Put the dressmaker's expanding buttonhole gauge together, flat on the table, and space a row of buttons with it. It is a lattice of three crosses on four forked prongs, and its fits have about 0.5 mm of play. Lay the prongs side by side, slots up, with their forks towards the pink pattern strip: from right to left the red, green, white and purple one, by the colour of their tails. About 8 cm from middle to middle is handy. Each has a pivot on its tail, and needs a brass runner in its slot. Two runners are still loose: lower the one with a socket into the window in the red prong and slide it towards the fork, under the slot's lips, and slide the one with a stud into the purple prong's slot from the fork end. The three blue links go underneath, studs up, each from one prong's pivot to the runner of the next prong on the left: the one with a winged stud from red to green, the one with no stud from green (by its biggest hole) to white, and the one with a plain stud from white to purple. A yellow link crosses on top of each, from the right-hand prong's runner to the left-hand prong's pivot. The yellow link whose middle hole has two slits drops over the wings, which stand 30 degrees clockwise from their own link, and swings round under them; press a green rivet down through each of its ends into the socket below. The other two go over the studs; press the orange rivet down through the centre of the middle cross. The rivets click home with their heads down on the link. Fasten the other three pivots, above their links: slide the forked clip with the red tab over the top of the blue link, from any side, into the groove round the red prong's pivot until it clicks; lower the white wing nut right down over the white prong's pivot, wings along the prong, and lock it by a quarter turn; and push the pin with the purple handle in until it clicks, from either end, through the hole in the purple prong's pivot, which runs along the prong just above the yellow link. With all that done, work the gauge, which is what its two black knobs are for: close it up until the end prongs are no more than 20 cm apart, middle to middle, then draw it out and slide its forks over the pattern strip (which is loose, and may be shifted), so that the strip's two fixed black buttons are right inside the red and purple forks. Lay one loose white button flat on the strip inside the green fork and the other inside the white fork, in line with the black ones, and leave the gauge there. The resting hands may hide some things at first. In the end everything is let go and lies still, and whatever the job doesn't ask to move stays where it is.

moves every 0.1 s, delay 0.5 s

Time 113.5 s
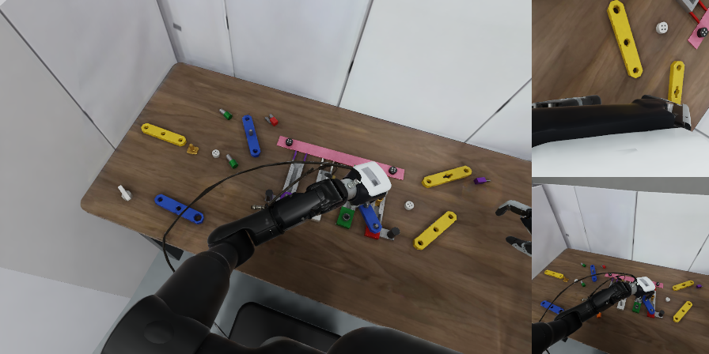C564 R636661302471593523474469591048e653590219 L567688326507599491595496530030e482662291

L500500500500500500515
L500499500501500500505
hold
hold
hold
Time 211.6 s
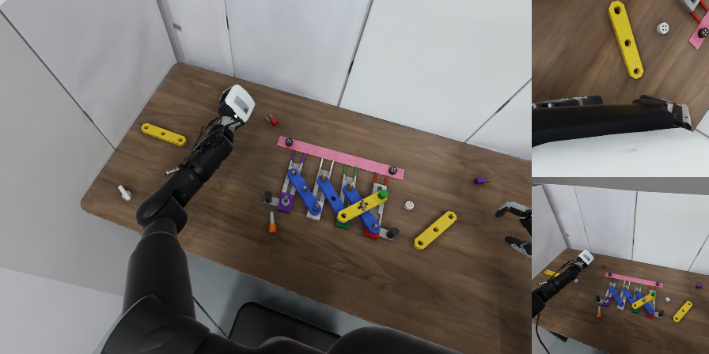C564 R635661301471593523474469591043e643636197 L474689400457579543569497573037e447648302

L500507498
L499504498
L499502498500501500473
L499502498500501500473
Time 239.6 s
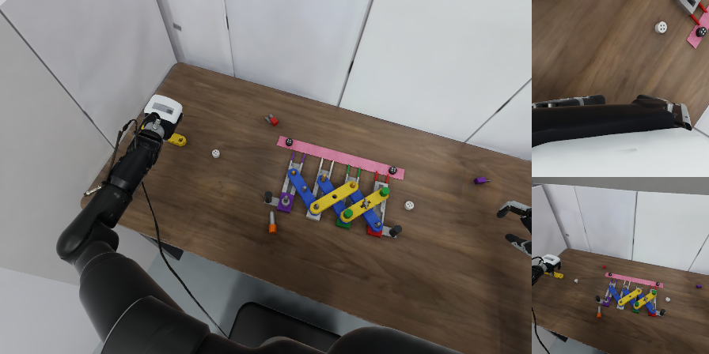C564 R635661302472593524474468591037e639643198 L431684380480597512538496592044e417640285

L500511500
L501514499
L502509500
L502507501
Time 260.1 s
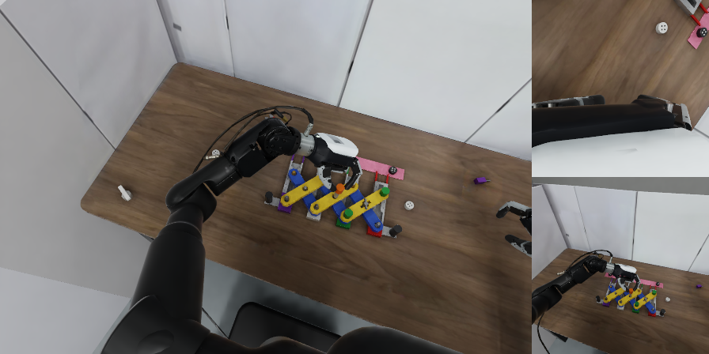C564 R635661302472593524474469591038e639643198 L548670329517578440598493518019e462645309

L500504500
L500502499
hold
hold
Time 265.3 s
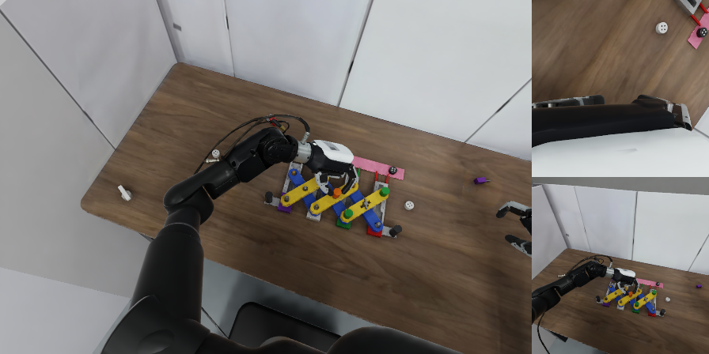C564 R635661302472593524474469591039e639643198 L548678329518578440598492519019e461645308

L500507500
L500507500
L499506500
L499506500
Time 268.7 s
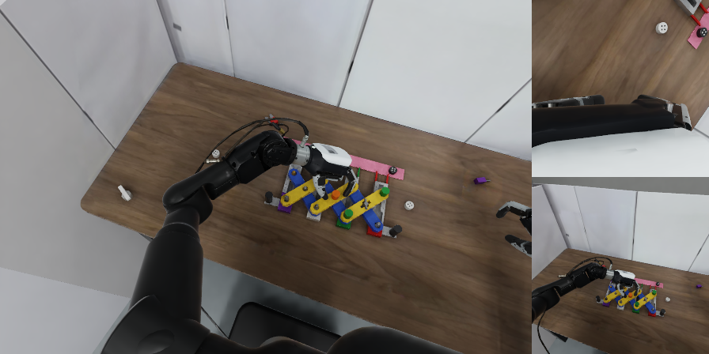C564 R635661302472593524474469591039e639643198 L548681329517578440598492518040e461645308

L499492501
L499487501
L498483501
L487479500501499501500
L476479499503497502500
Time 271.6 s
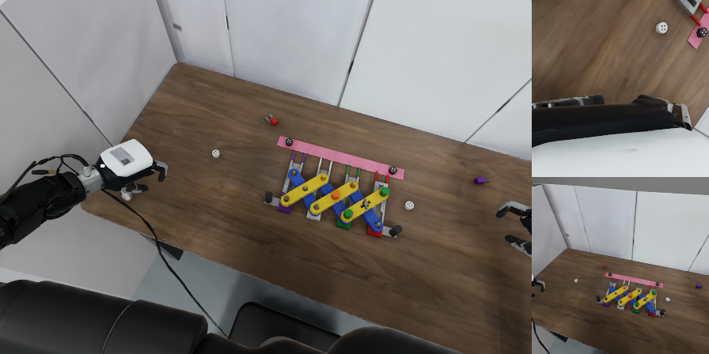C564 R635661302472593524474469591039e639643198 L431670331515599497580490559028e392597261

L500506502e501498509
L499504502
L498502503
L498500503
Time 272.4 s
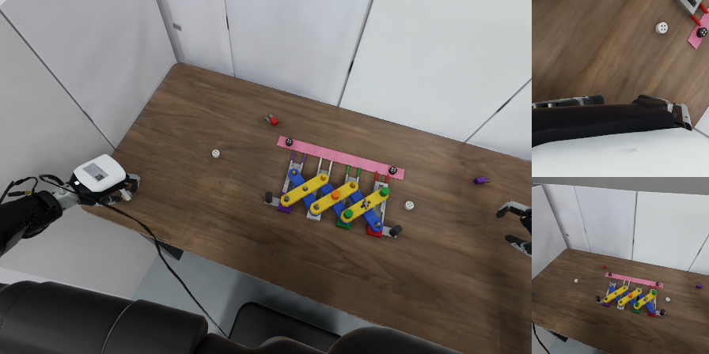C564 R635661302472593524474469591039e639643198 L410681328507600501576494564028e392601260

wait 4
L494505504
L489509506
L493508506
L497508505
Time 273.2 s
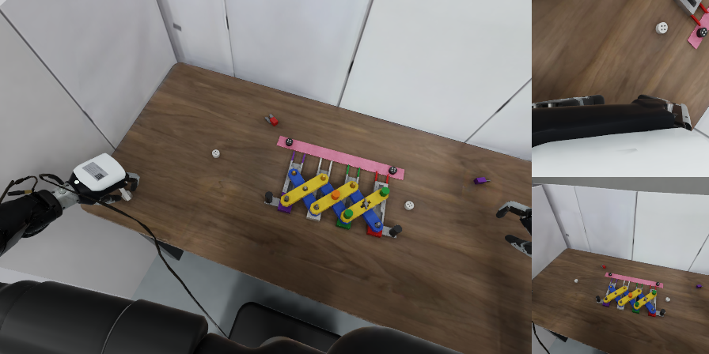C564 R635661302472593524474469591039e639643198 L410681328507600502576494565028e393601261

L498508505
L499506503
L502505503
L502505502
L502506500
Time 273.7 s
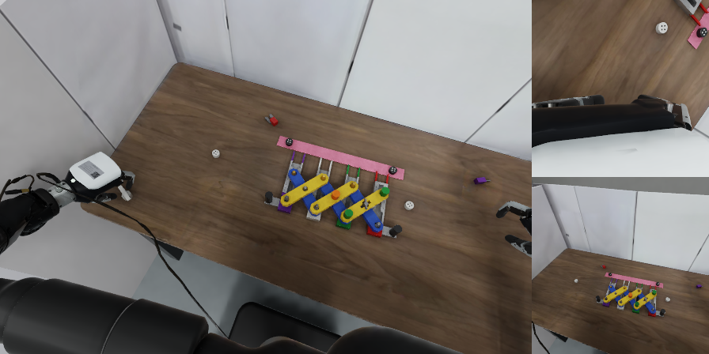C564 R635661302472593524474469591039e639643198 L406683331506600503575494566028e393604263

L503508498
L504508499
L503507498e502502507
L502506499e502500508
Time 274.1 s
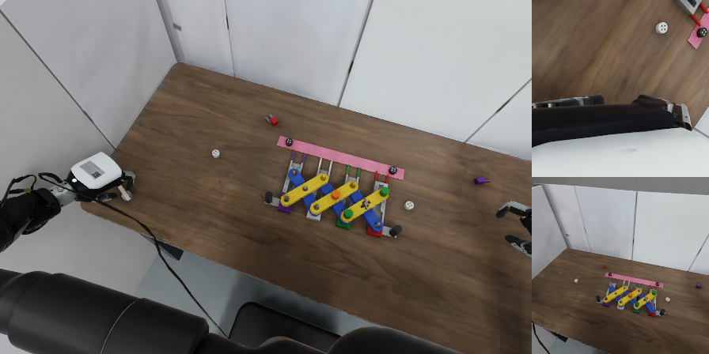C564 R635661302472593524474469591039e639643198 L405685332505600503575494565028e394605266

L501505500
L500501503
L501499502
L501500500500500500475
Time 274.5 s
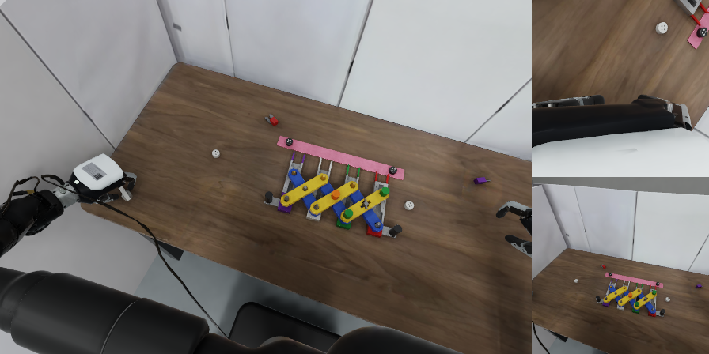C564 R635661302472593524474469591039e639643198 L405688332506600503575494566028e395607267

L501500500500500500475
hold
hold
hold
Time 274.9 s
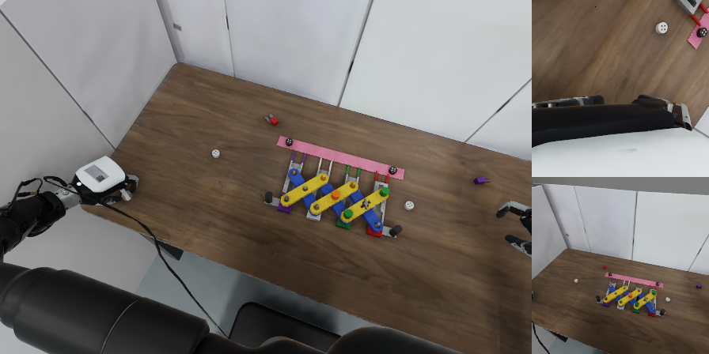C564 R635661302472593524474469591039e639643198 L406690331506600502576494565028e395607269

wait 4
L500485498
L500470497499500500497
L514457497499504501497
L528452497499508503497
L550462496500513501497
L560473497500515501497
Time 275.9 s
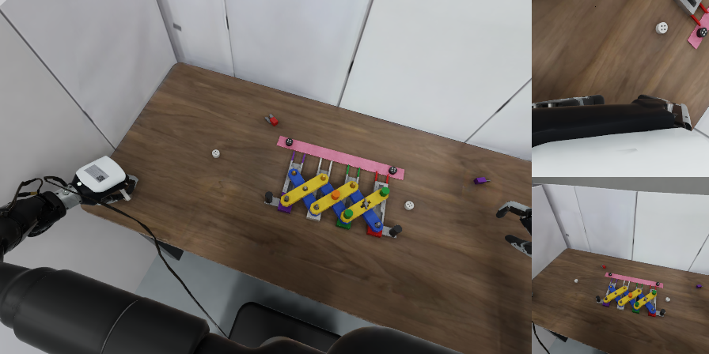C564 R635661302472593524474469591039e639643198 L406689332507600502576493565009e395605269

L567486496500515500497
L571492497500515499497
L572494499501516498497
L572495500502516498497
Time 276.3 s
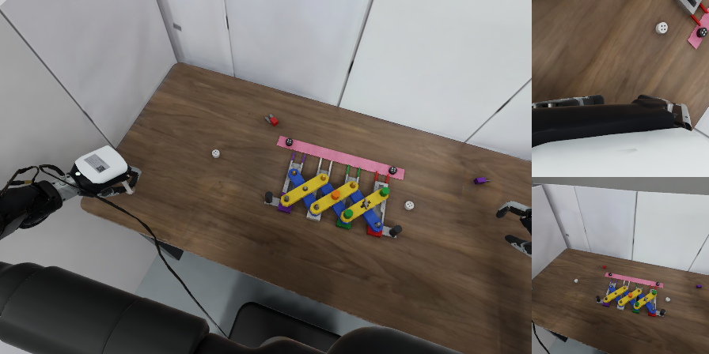C564 R635661302472593524474469591039e639643198 L413677331508600502578493562009e395593269

L573495500502515498497
L574495501502515497497
L576494501502516497497
L576493502502516497497
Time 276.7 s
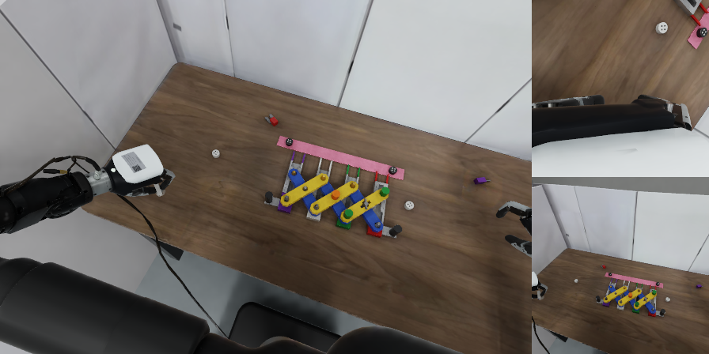C564 R635661302472593524474469591039e639643198 L438671327505600498589496545009e396588271

L577492501503517497497
L577493501503517497497
L577494500502517497497
L576494500502516497497
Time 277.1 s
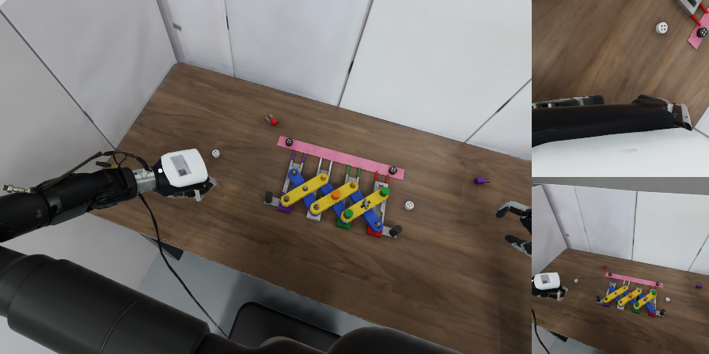C564 R635661302472593524474469591039e639643198 L463671325504600496596497527009e397599275

L576494499502517498497
L576495498502517498497e554521548
L577495499502517498497e559515547
L575495499502516499497
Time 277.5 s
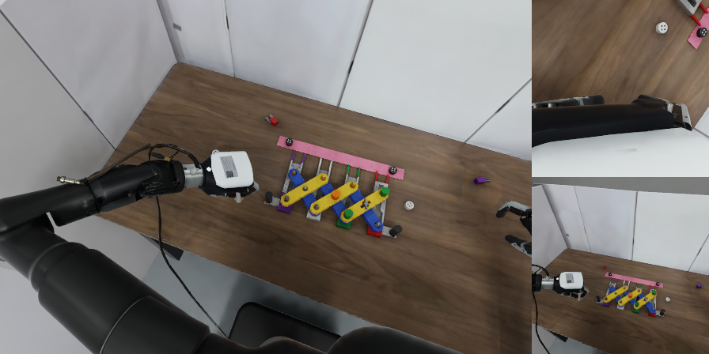C564 R635661302472593524474469591039e639643198 L488671324504600497600496508009e406614287

L559498499501513499497
L544502498501510498497
L522506500501505499497
L507507502e507492508
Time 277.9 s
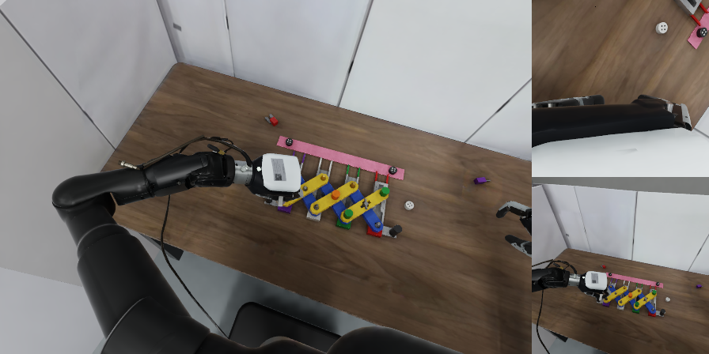C564 R635661302472593524474469591039e639643198 L515670322505600496599495488009e423625302

L501506501e501488507
L498506503
L498503504
L499501503
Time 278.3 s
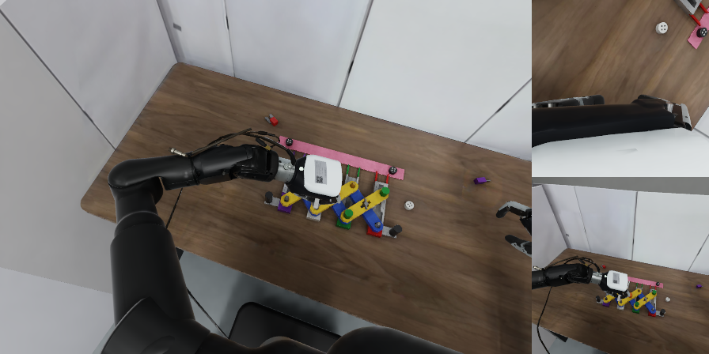C564 R635661302472593524474469591039e639643198 L534671320506600496596494474009e440628312

L499500503
L499500502
hold
hold
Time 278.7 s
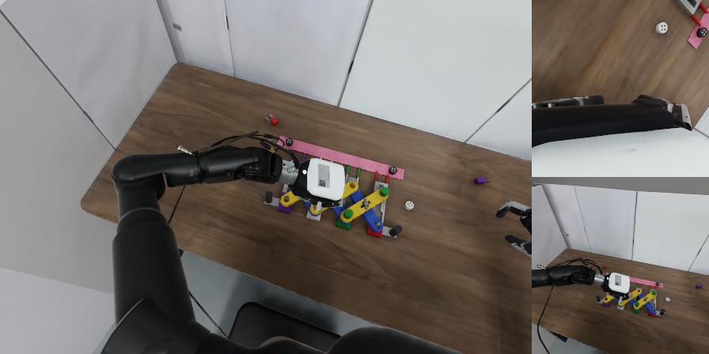C564 R635661302472593524474469591039e639643198 L535673319506600496596493472009e442627313

hold
L500502500
L501504499
L500504500
L500503502e501492504
L500502501e501492504
hold
L500499502
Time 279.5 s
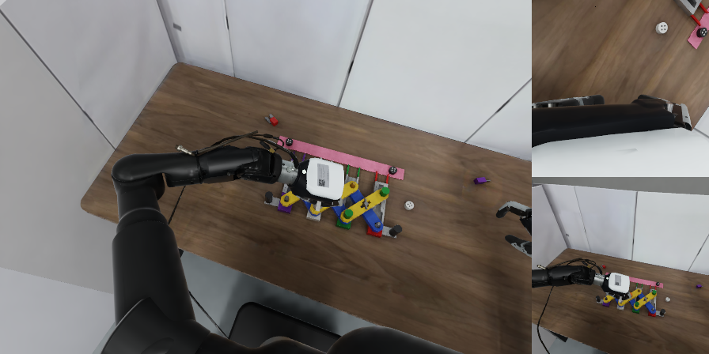C564 R635661302472593524474469591039e639643198 L535674320506600496596494472009e442627313

hold
hold
hold
hold
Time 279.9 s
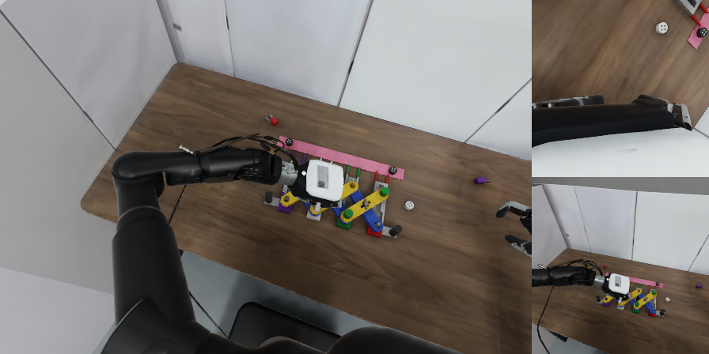C564 R635661302472593524474469591039e639643198 L535675320505600496596494472009e442625314

L500501499
L499502499
L500504498
L500507497499500501497e502496503
L500506498e502494504
L499504501
L499502501
hold
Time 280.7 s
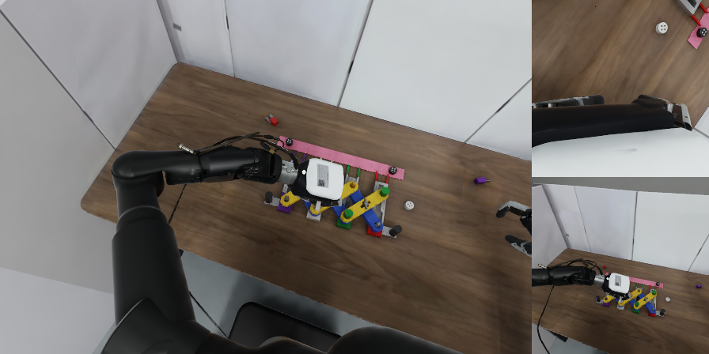C564 R635661302472593524474469591039e639643198 L535675321506600497596494472009e442625314

hold
hold
L500503498
L500506497
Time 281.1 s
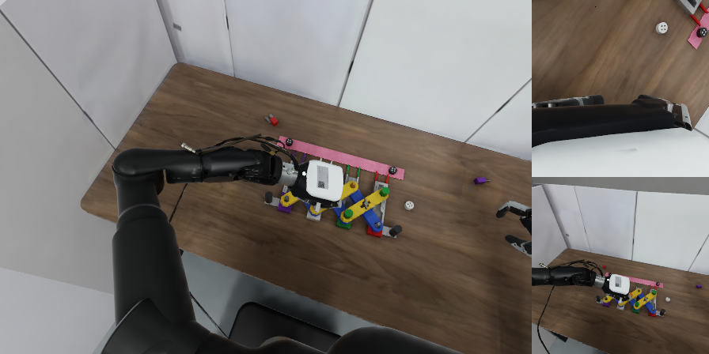C564 R635661302472593524474469591039e639643198 L535677320505600496596494472009e443624315

L500505497
L500506498
L499508498
L499507498e502496502
L499505498e502495503
L499503498
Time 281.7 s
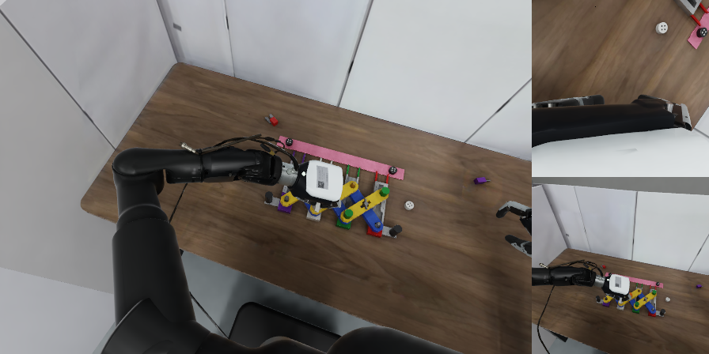C564 R635661302472593524474469591040e639643198 L535677320505600496596494472009e443624315

L500501498
L500501498
L500501498
L500501498
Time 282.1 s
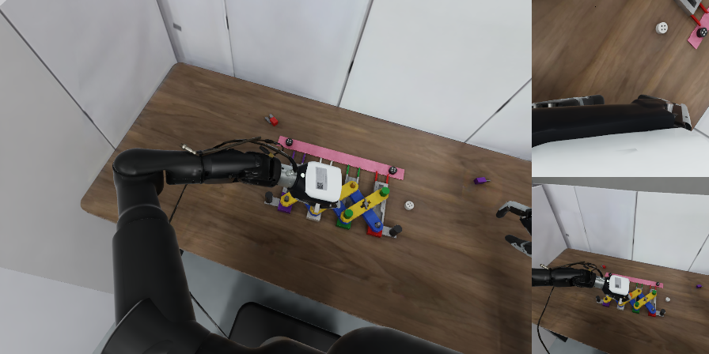C564 R635661302472593524474469591040e639643198 L535679321506600496596494473009e443624315

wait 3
L498501499500493500497
L497501499500485501497
L499500497500481500497
L501500496499481499497
L501500496499481499497
L501500496500481500497
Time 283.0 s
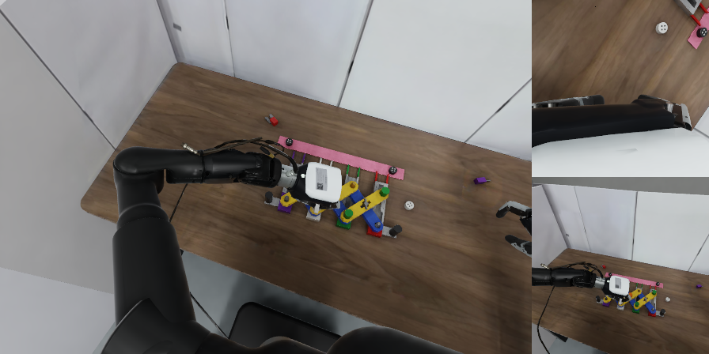C564 R635661302472593524474469591040e639643198 L535679321505600497596494474009e443624315

L501500496500481500497e507540480
L502499496499481499497e511561464
L503500496498479497497
L504500496497478496497
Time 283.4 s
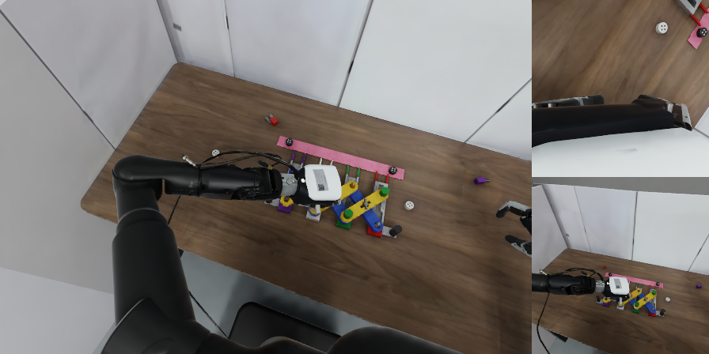C564 R635661302472593524474469591040e639643198 L535679321505600497600495496009e441627313

L504500495497478496497e533555455
L504499495498479496497e537548456
L504499495499479495497
L504500495501480495497
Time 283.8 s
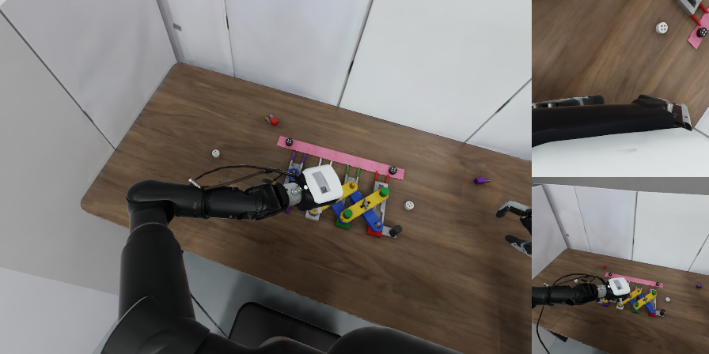C564 R635661302472593524474469591040e639643198 L535679321503600502597497524009e445643304

L504500496502480495497e552539433
L504501497502480495497e558535426
L503501497501478493497
L504502495501479494497
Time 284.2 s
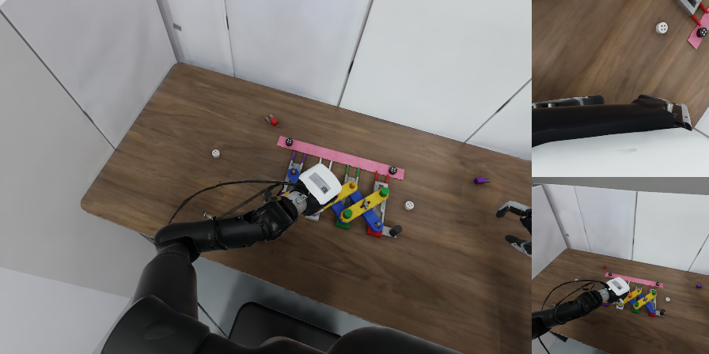C564 R635661302472593524474469591040e639643198 L535679321504600503586495551009e456662288

L504501496501480495497e547506450
L504501497502480495497e550501447
L504501497502479494497
Re500499500 L503502496500487496497e526496475
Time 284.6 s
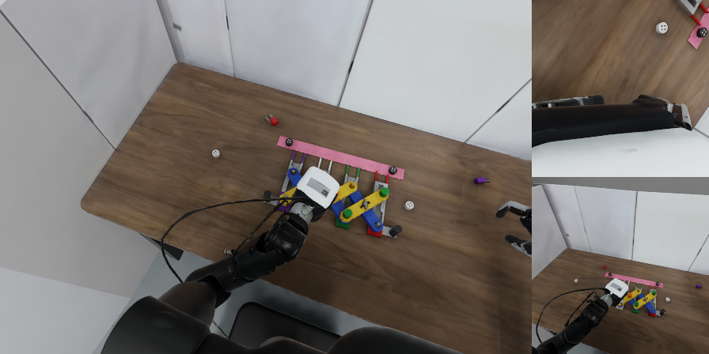C564 R635661302472593524474469591040e639643198 L534679321506599510569489572009e471674267

Re500499500 L503502496499496498497e507499495
Re500499500 Le495501507
L501500500502492499497
L500501500501492499497
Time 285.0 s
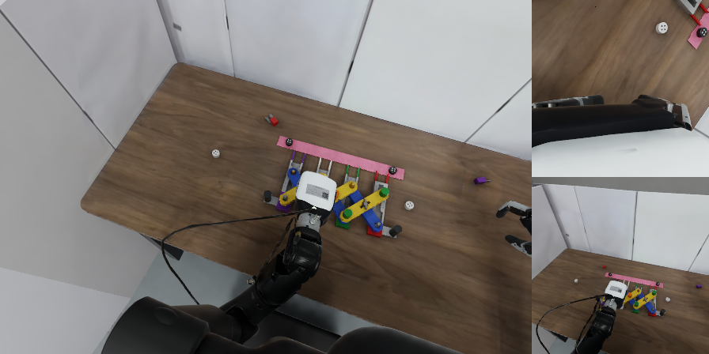C564 R635661302472593524474469591040e639643198 L534679321507598516547482587009e485676251

L502501499500496499497
hold
hold
hold
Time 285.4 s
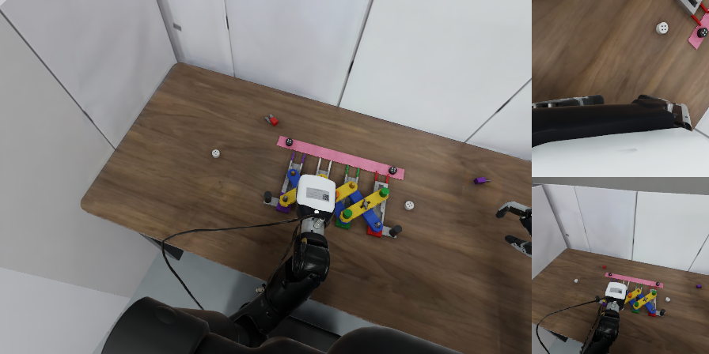C564 R635661301472593524474469591040e639643198 L535679320509598517539481590009e490676246

L500499501500499500528
L500499501500499500528
L500500500500500500517
L499501500500500500506
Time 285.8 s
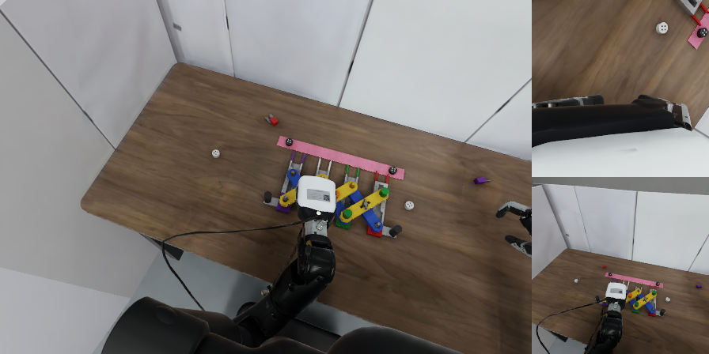C564 R635661301472593524474469591040e639643198 L535679320508598519533480592009e492675245

hold
hold
hold
hold
hold
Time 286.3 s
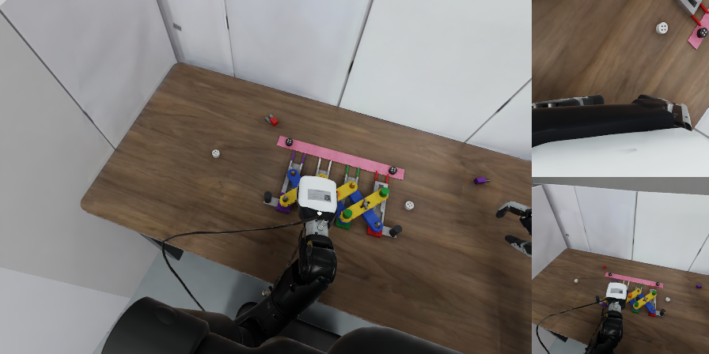C564 R635661301472593524474469591040e639643198 L535679320509598519533479592023e493675245

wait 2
L499483502504503498500
L498466504509506496500
L486466528505508498507e496499526
L476476550498510501507e495495552
L464476566497508502509
L461471571499508502507
L460468574499510503506e466476582
L459468574499511503500e462467578
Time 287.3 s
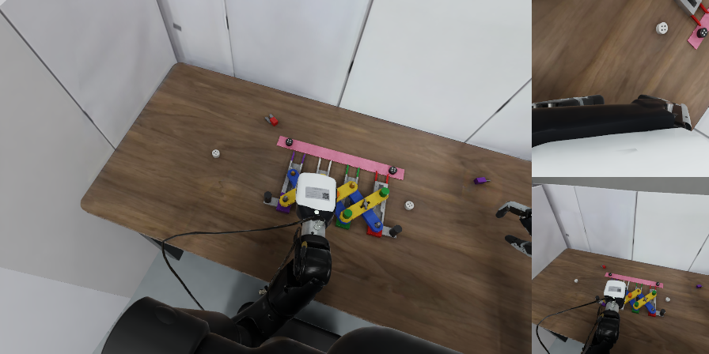C564 R635661301472593524474469591040e639643198 L535673321514597522537474589024e491675248

L465476562499507503500
L469486550500503504500
L483493528500501503500
L493497511
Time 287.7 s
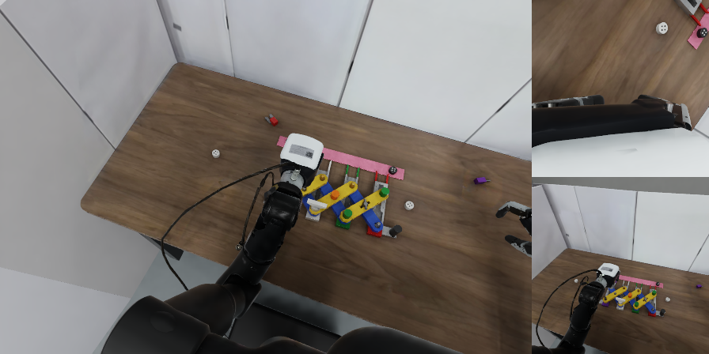C564 R635661301472593524474469591040e639643198 L527667342517598511552481583029e485672271

L499498502
hold
hold
hold
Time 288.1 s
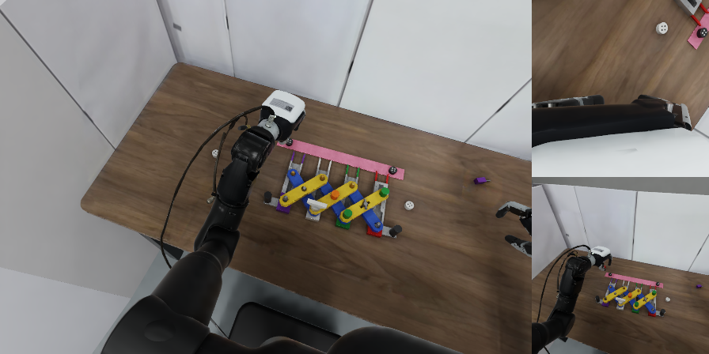C564 R635661301472593524474469591040e639643198 L518660362516598507560484578030e475663291

hold
Le486496504
Le472492509
L496500502e464487512
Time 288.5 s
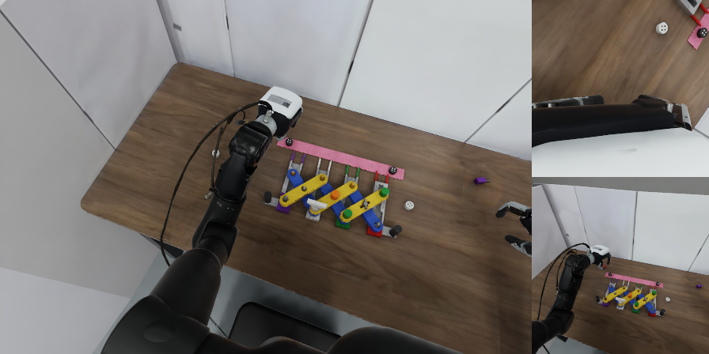C564 R635661301472593524474469591040e639643198 L516660364515599507560485579030e474662293

L495499503e463484513
L497500501e463480514
L498502499e470483511
L497503499
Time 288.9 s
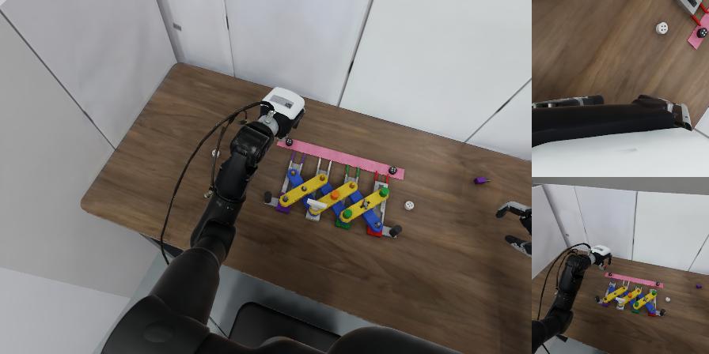C564 R635661301472593524474469591040e639643198 L517660363515599506562486578030e471661294

L498503499
L501503498
L501502499
hold
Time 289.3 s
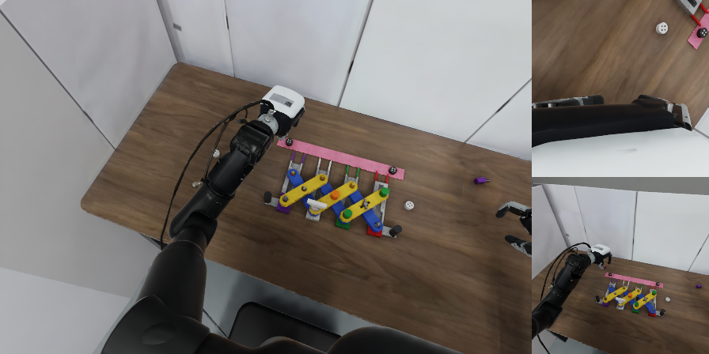C564 R635661301472593524474469591040e639643198 L517659364514599507562485577030e462656298

hold
hold
hold
hold
